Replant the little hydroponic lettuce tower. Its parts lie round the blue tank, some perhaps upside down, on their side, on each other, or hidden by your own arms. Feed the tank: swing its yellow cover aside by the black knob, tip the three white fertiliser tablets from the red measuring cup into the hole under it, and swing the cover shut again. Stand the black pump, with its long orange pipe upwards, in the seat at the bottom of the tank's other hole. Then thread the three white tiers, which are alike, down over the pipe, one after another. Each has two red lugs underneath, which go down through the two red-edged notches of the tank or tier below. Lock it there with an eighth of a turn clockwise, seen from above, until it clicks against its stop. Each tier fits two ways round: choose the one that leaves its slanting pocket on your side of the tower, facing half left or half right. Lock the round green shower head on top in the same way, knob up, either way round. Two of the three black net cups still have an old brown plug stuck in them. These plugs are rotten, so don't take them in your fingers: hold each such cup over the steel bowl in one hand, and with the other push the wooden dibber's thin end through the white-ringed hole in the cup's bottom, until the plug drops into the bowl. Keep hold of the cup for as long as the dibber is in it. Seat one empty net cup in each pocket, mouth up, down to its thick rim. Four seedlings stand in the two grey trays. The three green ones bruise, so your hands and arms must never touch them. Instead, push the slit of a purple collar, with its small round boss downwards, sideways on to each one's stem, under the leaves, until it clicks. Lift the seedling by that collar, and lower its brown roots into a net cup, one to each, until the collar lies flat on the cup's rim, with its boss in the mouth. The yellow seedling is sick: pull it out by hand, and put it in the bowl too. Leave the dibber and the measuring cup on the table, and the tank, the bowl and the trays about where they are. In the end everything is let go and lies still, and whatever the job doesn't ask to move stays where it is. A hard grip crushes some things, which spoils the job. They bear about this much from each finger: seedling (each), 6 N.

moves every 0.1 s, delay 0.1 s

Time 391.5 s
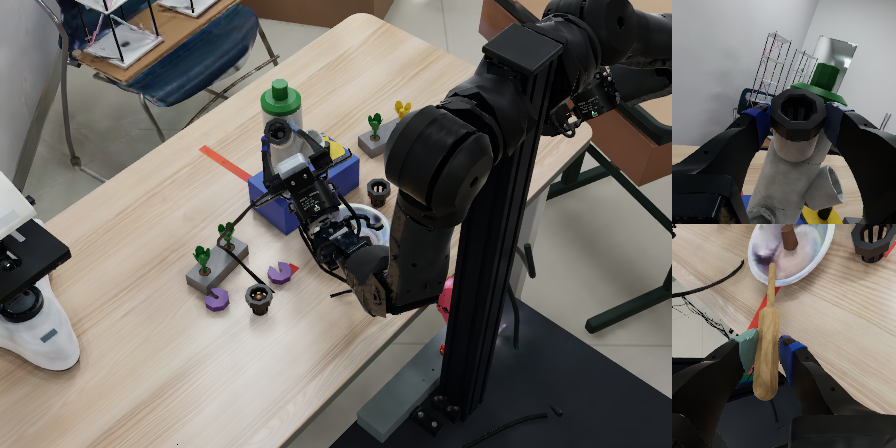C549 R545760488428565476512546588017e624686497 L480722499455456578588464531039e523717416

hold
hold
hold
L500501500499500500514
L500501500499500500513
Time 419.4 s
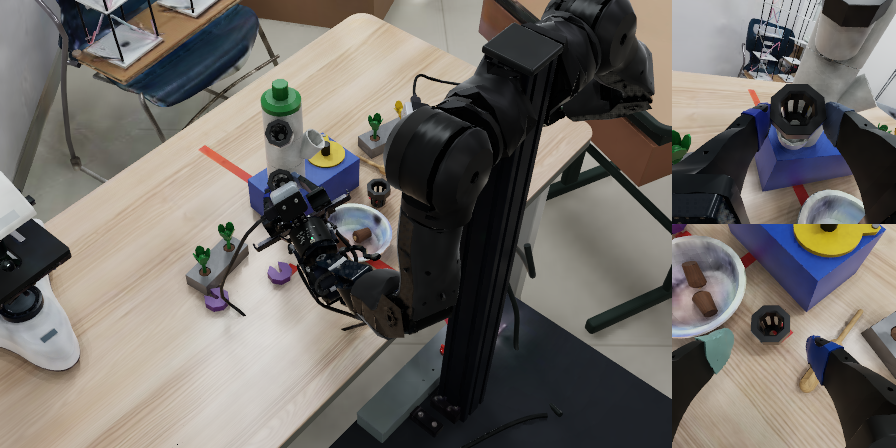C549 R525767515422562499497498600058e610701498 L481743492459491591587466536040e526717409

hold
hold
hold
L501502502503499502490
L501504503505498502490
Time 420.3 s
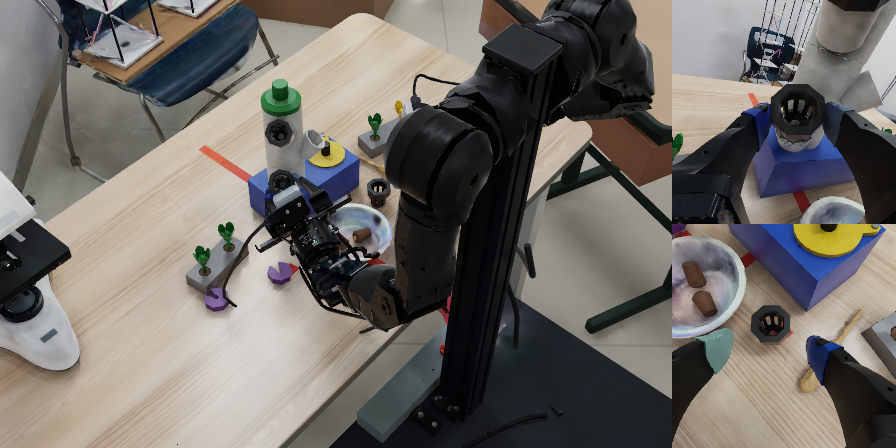C549 R525767515422562499497498600058e610701498 L481745494457486589587466536040e525717414

L501506505
L500506505
L500504504e492499504
L500504504e491499504
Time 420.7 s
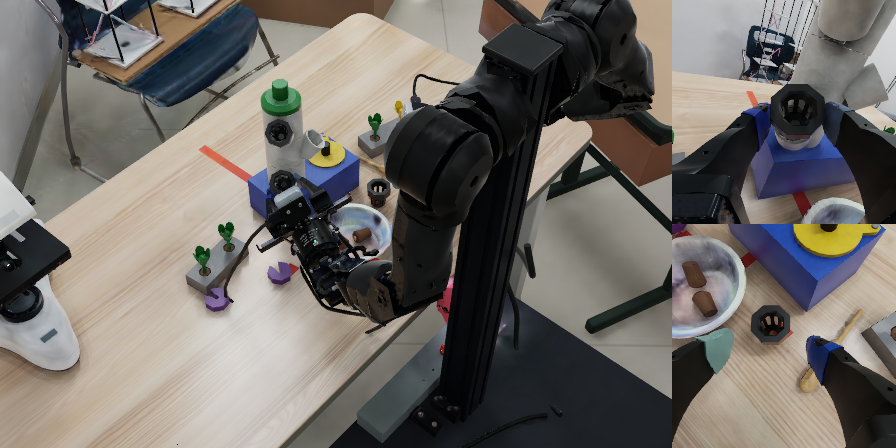C549 R525767515422562499497498600058e610701498 L481747496457486589587466536040e523717417

L501505505
L500504504
L500505503
L500505504
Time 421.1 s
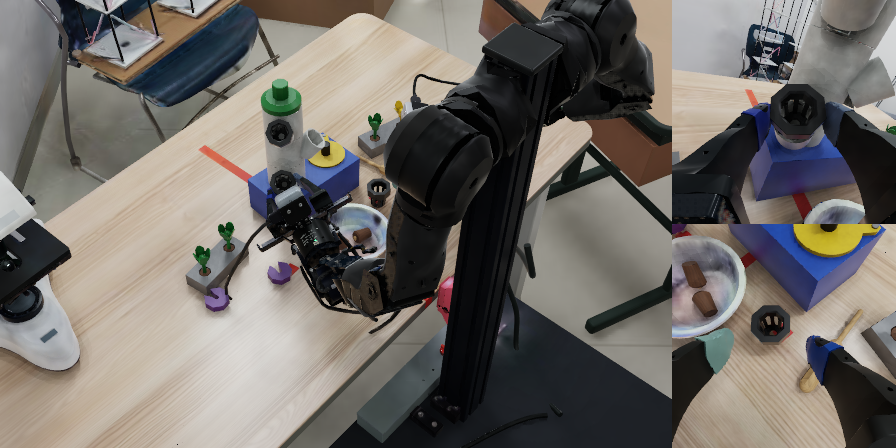C549 R525767515422562499497498600058e610701498 L481749497457486589587466536040e521717419

L500505505
L501504504
L501503502
hold
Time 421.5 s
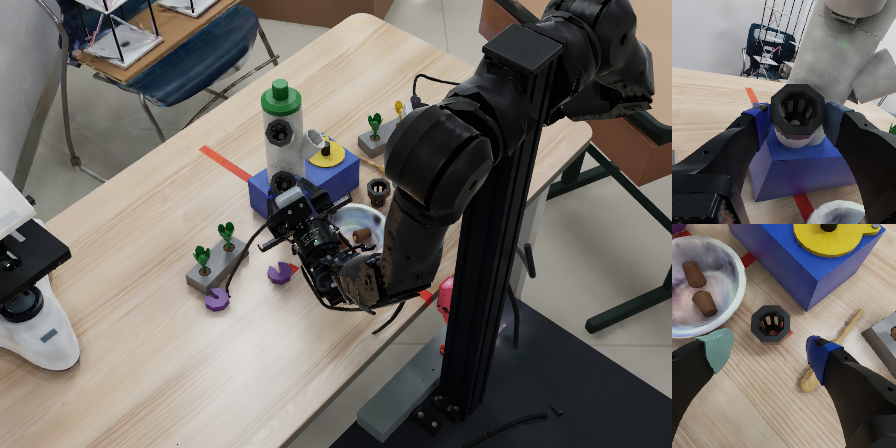C549 R525767515422562499497498600058e610701498 L481750498457486589587466537040e520717422

hold
hold
hold
L501500501500501500514
L500500501500501500513
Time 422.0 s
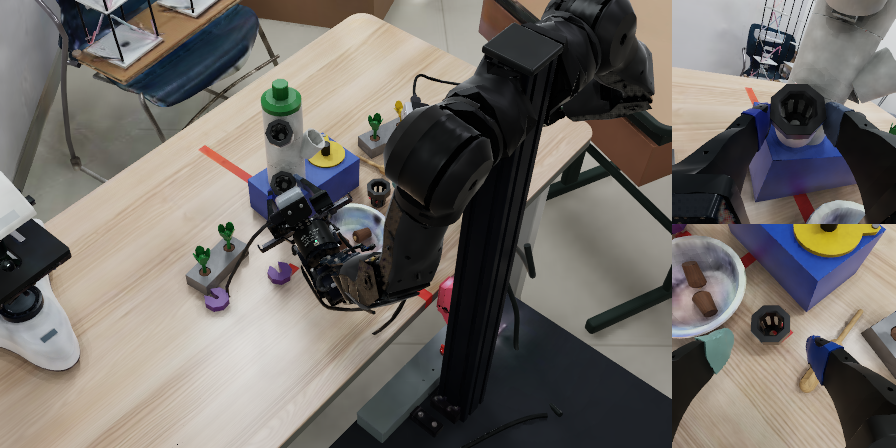C549 R525767515422562499497498600058e610701498 L481750499457486589587466537040e520717422

L500500500500500500512
hold
hold
hold
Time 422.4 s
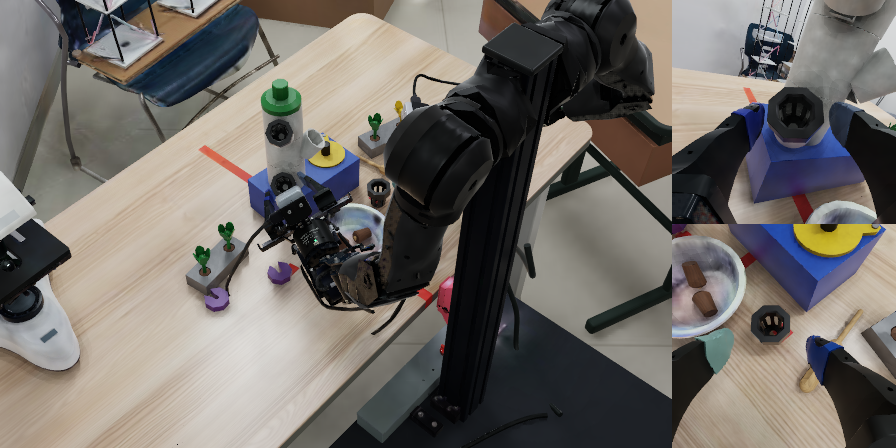C549 R525767515422562499497498600058e610701498 L481750499458486590587466536052e520717422

hold
L502499491
L504497484
L504499484499499500500
L503498487
L503496489
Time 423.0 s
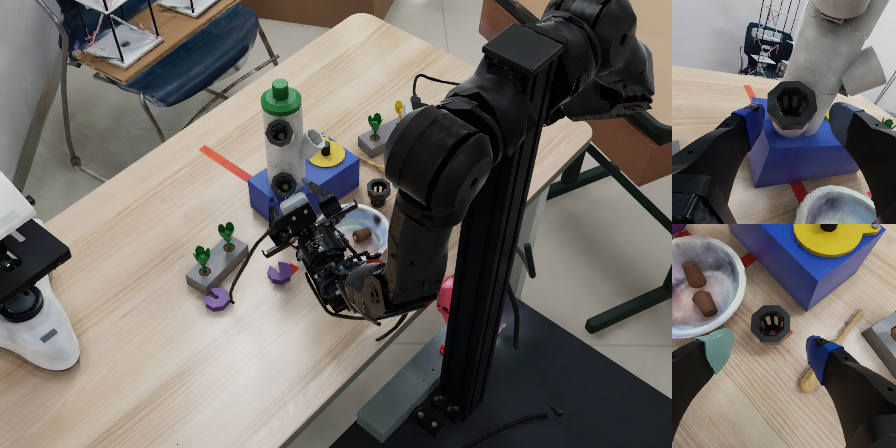C549 R525767515422562499497498600058e610701498 L484750495458486590587466536052e522717417

L502497489
L501498490
L501498491
L502499491
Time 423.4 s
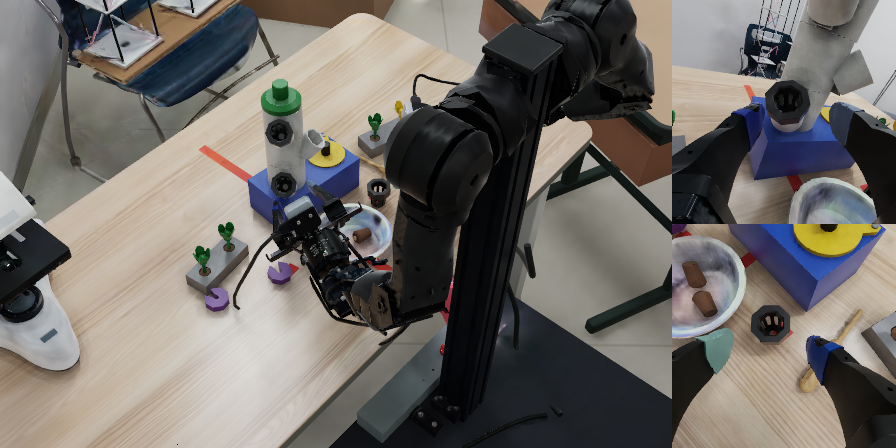C549 R525767515422562499497498600058e610701498 L485748492458486590587466535052e524717412

L502499491
L501499493
L499499495
L498500497
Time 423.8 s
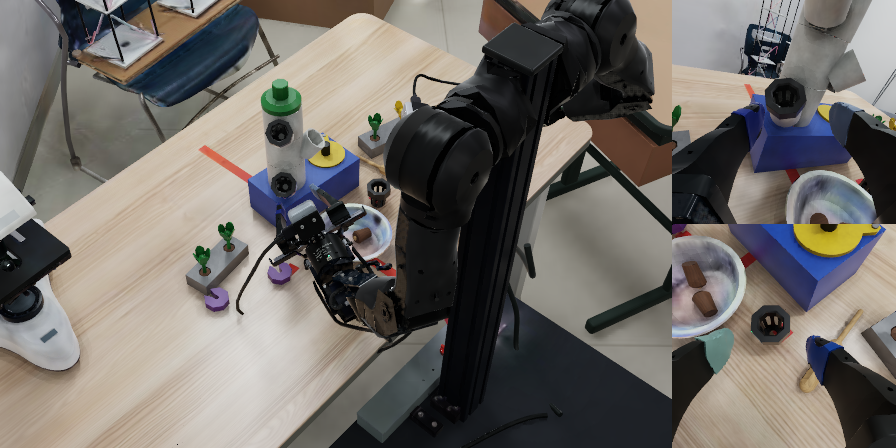C549 R525767515422562499497498600058e610701498 L487748489458486590587466535052e525717410

L498501498
L498501498
L498500499
L498500499
L498501499e495499498
hold
